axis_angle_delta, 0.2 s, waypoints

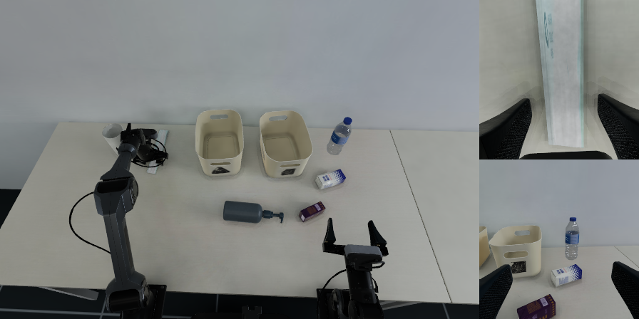R 189 -307 225, 100 -6 -3, -6 -100 2, 105. L 524 379 19, 18 -1 -98, -4 -100 0, 67. Camera -81 -6 952, 56 2 -83, 2 -100 -1

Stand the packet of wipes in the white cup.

right position: 0.0 0.0 0.0
left position: 0.1 0.0 -1.1; rotation: 0.09 -0.01 1.00 0.7; gripper: 6.6
